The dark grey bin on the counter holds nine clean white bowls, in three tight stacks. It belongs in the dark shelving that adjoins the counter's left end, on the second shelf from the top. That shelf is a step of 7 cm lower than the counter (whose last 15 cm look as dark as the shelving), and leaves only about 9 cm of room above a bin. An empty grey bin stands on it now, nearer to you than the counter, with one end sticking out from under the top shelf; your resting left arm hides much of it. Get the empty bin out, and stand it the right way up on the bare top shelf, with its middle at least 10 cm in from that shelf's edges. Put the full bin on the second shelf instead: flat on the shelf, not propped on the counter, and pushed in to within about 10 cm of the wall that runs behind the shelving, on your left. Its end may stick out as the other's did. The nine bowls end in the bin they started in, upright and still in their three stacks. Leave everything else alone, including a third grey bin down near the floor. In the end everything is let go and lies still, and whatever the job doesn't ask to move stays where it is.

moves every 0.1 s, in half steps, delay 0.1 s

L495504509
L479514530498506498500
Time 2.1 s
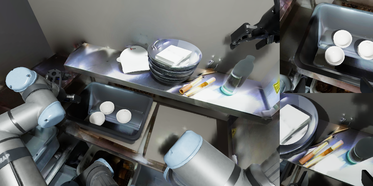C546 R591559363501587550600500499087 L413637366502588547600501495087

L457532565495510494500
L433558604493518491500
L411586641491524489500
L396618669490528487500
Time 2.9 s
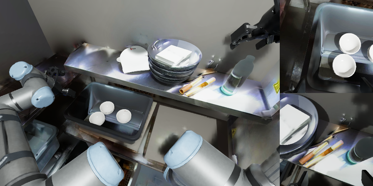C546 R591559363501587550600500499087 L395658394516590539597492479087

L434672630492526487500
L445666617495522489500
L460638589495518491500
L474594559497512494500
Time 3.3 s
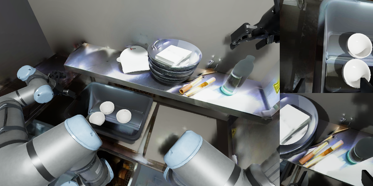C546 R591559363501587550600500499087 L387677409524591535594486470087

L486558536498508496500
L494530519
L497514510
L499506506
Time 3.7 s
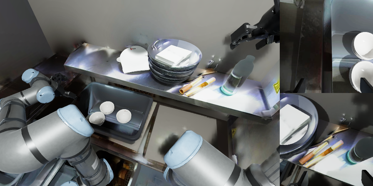C546 R591559363501587550600500499087 L386684413527590533593485467087

L500502504
hold
hold
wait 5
L506522517
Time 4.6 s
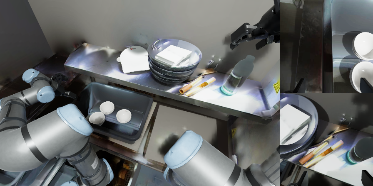C546 R591559363501587550600500499087 L386684414527590533593484466087

L524574556
L548624589
L557640596
L549616575
L536578548
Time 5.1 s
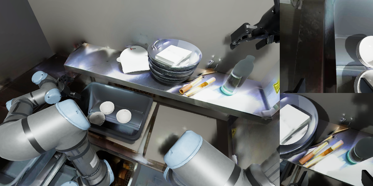C546 R591559363501587550600500499087 L391697424527590533593485466087

L521546524
L511524511
L504512504
L502506500
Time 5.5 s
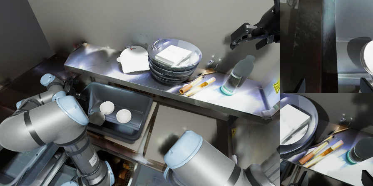C546 R591559363501587550600500499087 L393703427527590533593485466087

L502504500
hold
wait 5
L500502498500500500460
L500500498500500500460
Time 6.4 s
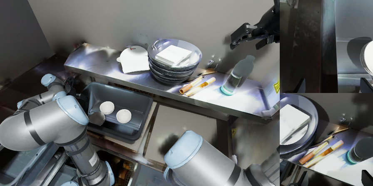C546 R591559363501587550600500499087 L393703427527590533593484467087

L498498498500500500460
hold
L498496498502500500460
L498496498502500500460
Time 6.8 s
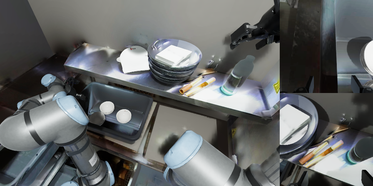C546 R591559363501587550600500499087 L393703427527590533593484467049

L498496498502500500460
L498494500502500500460
L498494500500500500460
L498494500500500500470
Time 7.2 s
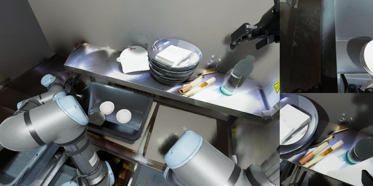C546 R591559363501587550600500499087 L393703427527590533593484467015

L498496500500500500485
L498496500500500500490
L498494500500500500490
L498494500500500500490
L505492493
L514490484500498500490
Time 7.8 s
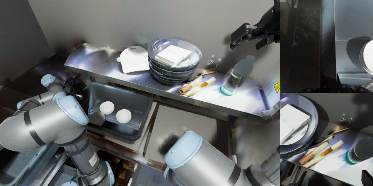C546 R591559363501587550600500499087 L393703426528590533593484467010

L522488477500496500490
L524488477
L529488475502496502490
L531490474502496502490
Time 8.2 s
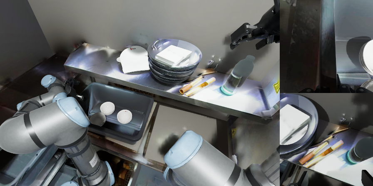C546 R591559363501587550600500499087 L396703424527590533593484468010

L533490472502494502490
L535492470
L537492470
L537492470502494500490
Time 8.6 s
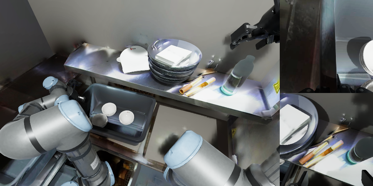C546 R591559363501587550600500499087 L399702420526590534594484470010

L539492469
L539494471
L541494471500496500490
L541494473500496500490
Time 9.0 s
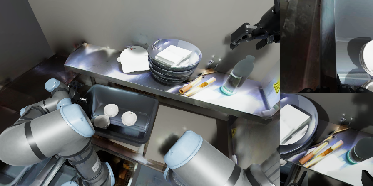C546 R591559363501587550600500499087 L404702416525590535595484472010

L541494473
L541494473500496500490
L541494473502496500490
L536494476
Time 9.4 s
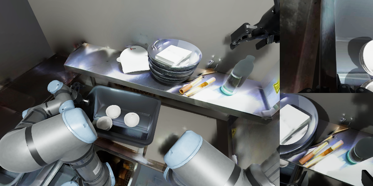C546 R591559363501587550600500499087 L409702413525591534595484474010

L538494478502496500490
L538492478
L540492479502496500490
L542492479
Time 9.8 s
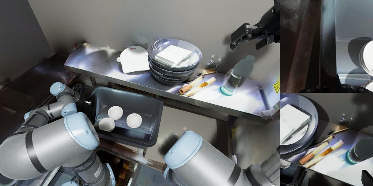C546 R591559363501587550600500499087 L413702409524590535595484475010

L544494479
L544494479500496502490
L546494477
L540494481
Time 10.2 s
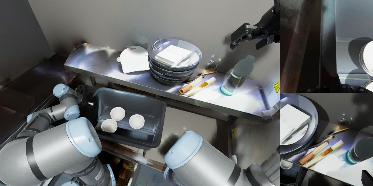C546 R591559363501587550600500499087 L418702407524590535596484476010

L540494481
L540494483502498500490
L542494483
L544494483
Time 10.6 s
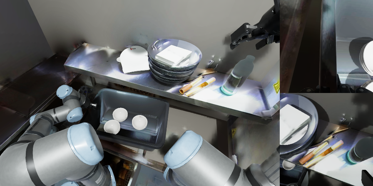C546 R591559363501587550600500499087 L423702404523591536596484478010

L547494485
L547494485502498500490
L549494485
L543494487
